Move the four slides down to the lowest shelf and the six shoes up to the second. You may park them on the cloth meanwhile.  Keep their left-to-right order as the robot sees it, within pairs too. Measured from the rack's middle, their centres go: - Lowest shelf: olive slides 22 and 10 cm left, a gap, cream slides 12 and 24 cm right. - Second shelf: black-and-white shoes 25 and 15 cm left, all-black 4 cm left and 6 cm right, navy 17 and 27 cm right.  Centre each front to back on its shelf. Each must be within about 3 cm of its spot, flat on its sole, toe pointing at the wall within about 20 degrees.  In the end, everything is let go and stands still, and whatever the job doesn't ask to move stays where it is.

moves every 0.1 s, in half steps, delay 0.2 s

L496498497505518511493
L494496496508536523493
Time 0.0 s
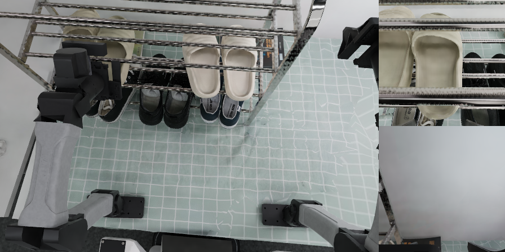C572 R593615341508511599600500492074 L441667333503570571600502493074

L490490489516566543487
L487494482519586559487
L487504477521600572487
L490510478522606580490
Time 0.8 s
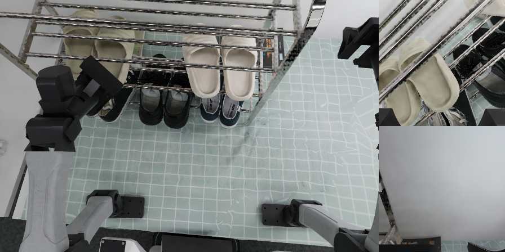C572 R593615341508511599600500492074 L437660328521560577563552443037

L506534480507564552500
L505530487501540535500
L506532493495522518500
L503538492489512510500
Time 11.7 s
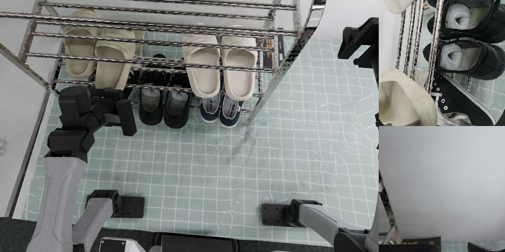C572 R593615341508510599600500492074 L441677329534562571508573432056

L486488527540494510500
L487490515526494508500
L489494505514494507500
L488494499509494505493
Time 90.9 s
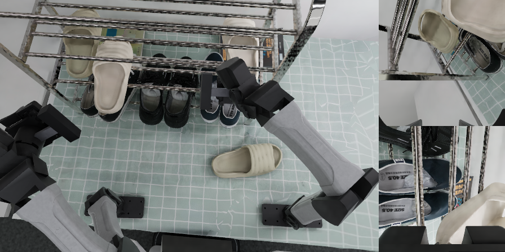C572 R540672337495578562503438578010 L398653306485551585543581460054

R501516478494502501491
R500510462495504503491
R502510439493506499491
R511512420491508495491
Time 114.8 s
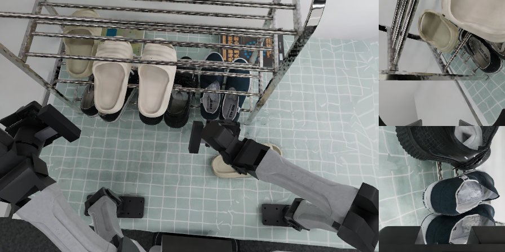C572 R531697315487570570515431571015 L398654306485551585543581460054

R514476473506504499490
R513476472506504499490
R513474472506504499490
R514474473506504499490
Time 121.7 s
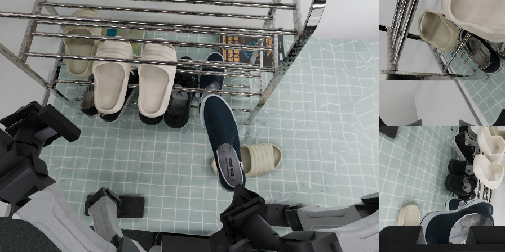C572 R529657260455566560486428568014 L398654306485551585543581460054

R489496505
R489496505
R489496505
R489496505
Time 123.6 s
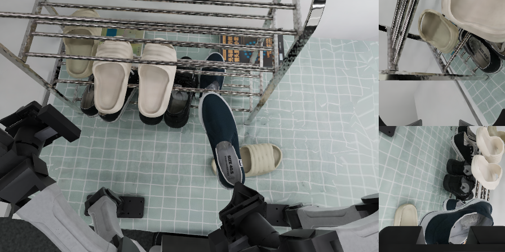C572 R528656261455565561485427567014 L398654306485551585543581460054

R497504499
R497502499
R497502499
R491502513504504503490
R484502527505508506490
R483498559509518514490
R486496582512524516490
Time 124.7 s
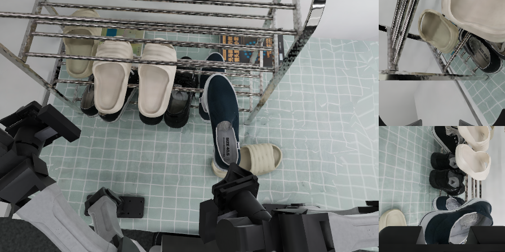C572 R526656275461560570502424565014 L398654306485551585543581460054

R482532593494506501490
R479526587492500502490
R482510579491492504490
R484492574493488508490
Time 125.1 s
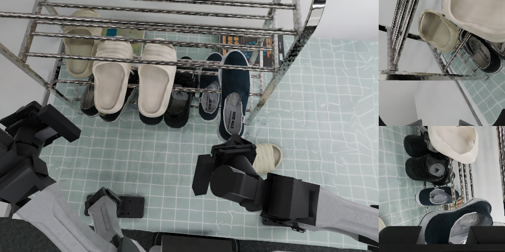C572 R528658294472559576514424563014 L398654306485551585543581460054

R484482569493486508490
R481474568494484512490
R481472568497484512490
R483476568497484512490
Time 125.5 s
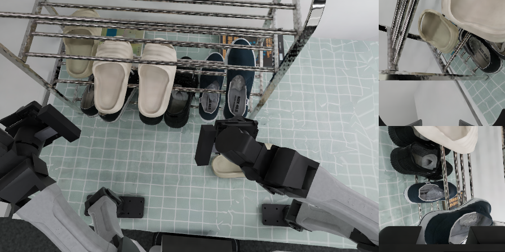C572 R531659307476563574514427567014 L398654306485551585543581460054

R482480566499486512490
R481482562500486513490
R477486550502488514490
R476490542502488514490
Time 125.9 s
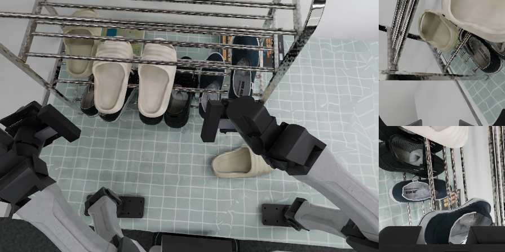C572 R535657318477565573515429568014 L398654306485551585543581460054

R476504525502488513490
R477516513502490513490
R476520500498490510490
R478530491494492507490
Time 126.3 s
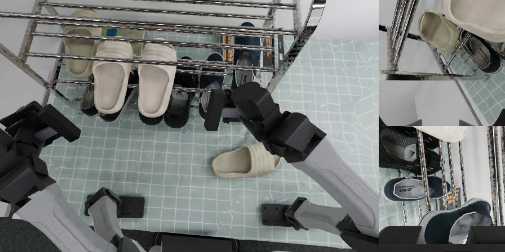C572 R537658323477566572515430569014 L398654306485551585543581460054

R480522490495492509490
R480520490495492509490
R482520491495492509490
R482520491495492509490
R480520490495492509490
R480520490495492509490
R481520489495492509490
R481520489495492509490
R481520489495492509490
R481520489495492509490
R481520489495492509490
R482520491494492507490
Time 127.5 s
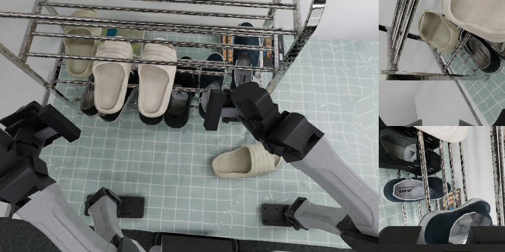C572 R537659324476566572515429569014 L398654306485551585543581460054

R482520491492492506490
R482520491492492506490
R481520492492492506490
R481520492492492506490
R481520492492492506490
R481520492492492506490
R481520492492492506490
R482518491494492505490
R482518491494494505490
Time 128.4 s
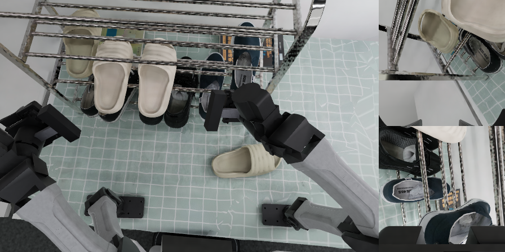C572 R537659323476565572515429569014 L398654306485551585543581460054

R487518491493494503490
R489518492493496503490
R492518493493496503490
R491518491493496503490
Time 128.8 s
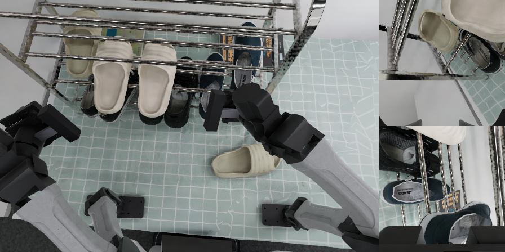C572 R536659324475564572515429569014 L398654306485551585543581460054

R497510495489494501517
R502502499488494497517
R501502497488494497539
R505504497488496497521
R507512492488496494512
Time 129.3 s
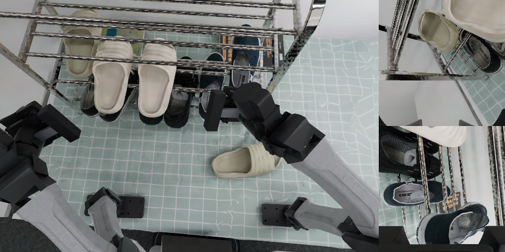C572 R535659324472564572515429569037 L398654306485551585543581460054

R509516491488498493500
R509516491488498493500
R509514491488500493500
R509514491489500492500
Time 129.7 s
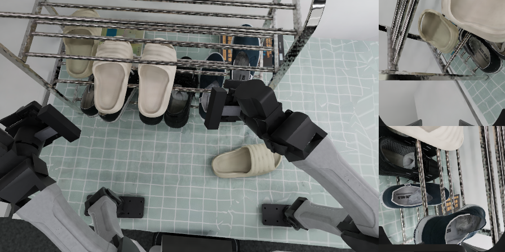C572 R535658325471564571516430569054 L398654306485551585543581460054

R518502476489502492500
R526492461489504492500
R533474443490506494500
R538454427492508497500
R528474418493504494500
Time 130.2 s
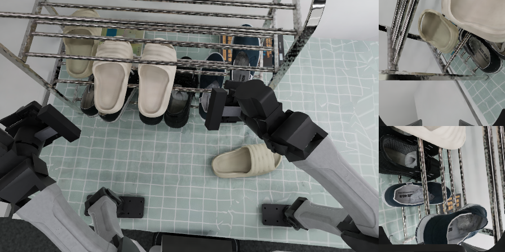C572 R535658323471565570514431571054 L398654306485551585543581460054

R519506418492500493500
R472556445497494499500
R426600471503490505500
R411648493501492502500
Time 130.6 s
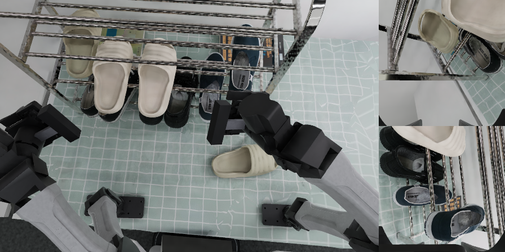C572 R534653314467564569514430571054 L398654306485551585543581460054

R410664507501496502500
R443632511498500496500
R472598507497502493500
R491540504
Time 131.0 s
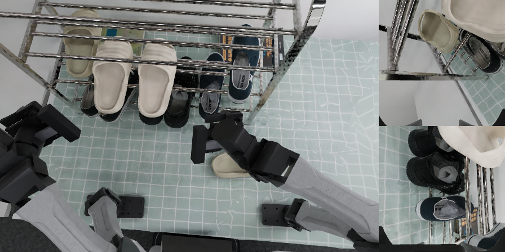C572 R523678310464567565505432573054 L398654306485551585543581460054

R497512504
R500510500
R507514497497504495500
R510518493497504493500
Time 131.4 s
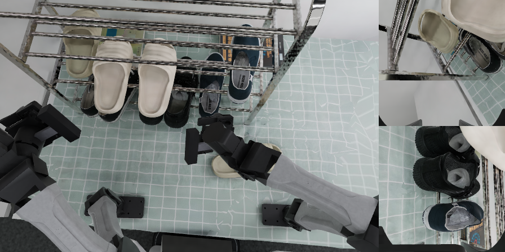C572 R519685311463567565505432573054 L398654306485551585543581460054

R510518493496504491500
R512518492496504491500
R512520492496504491500
R512520492496504491500
R512520492496504491500
R512520492496504491500
R512520492496504491500
R512520492496504491500
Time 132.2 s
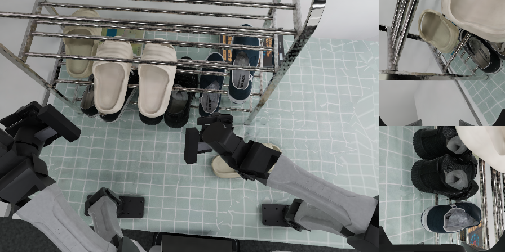C572 R519684312462566565506431572054 L398654306485551585543581460054

R511520495496502491500
R511518495495502494500
R511516495495502494500
R509514496495502494500
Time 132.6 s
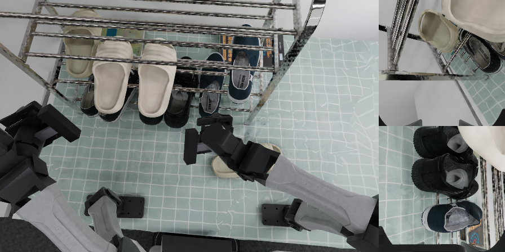C572 R519685311464566566506431572054 L398654306485551585543581460054

R509512496495502494500
R509512496495502494500
R509512496495502494500
R509510496496500495500
R509510496497500493500
R507510497497500495500
R507510497497500495500
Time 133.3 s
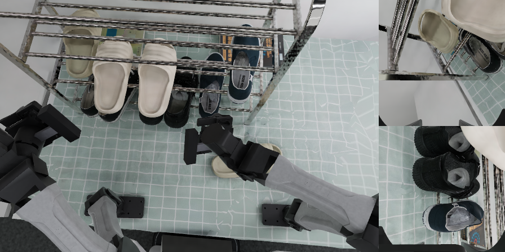C572 R519685311464566566505431573054 L398654306485551585543581460054

R507508497
R498518510498500496500
R487526524499498498500
R477542540
R467550551
R466544558503496505500
R466534558503496507500
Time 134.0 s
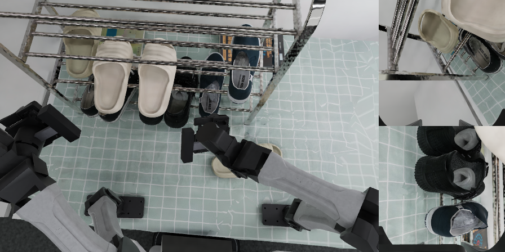C572 R518690313466568565504432573054 L398654306485551585543581460054

R474520539503496507500
R482512522500498504500
R488500512500496504500
R491498509
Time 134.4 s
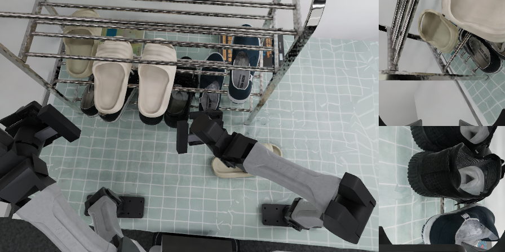C572 R515698320469569565504432573054 L398654306485551585543581460054

R491496509500496504493
R491494509500496504493
R491494509500496504487
R491494509500496504487
